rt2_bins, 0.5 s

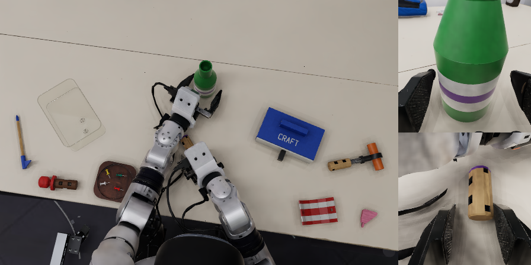R 283 53 10, 61 53 -59, 65 -76 -2, 36. L 450 41 37, 90 -40 -17, -40 -91 3, 73. Camera 88 7 970, 25 3 -97, 14 -99 0

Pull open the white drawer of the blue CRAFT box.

0 127 129 128 127 129 128 132 128 127 128 128 128 128 13
